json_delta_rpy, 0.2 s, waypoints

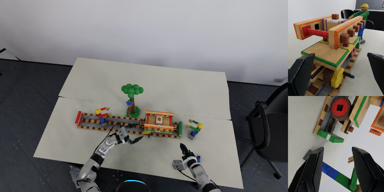R 301 -222 98, 81 30 -51, 38 40 84, 36. L 364 20 121, 48 -88 -1, -88 -48 1, 70. Camera 49 -21 1073, 49 3 -87, 9 -100 1

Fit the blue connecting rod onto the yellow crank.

{"right": {"position": {"x": -12.3, "y": -23.5, "z": -9.4}, "rotation": {"roll": -9.0, "pitch": 6.9, "yaw": -1.6}, "grip": 0.43}, "left": {"position": {"x": 0.0, "y": 0.2, "z": -0.1}}}
